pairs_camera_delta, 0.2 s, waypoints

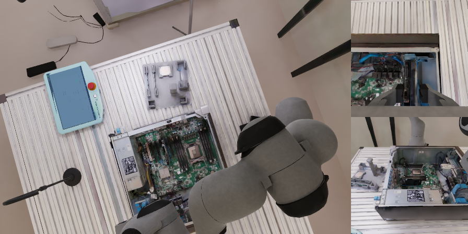R -105 386 943, 4 19 98, -95 30 -2, 25. Camera 1169, 0 -8 -100

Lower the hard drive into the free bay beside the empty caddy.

position x=+0 y=+1 z=+11 rotation rx=+2.0 ry=-1.0 rz=+0.6 grip=-25
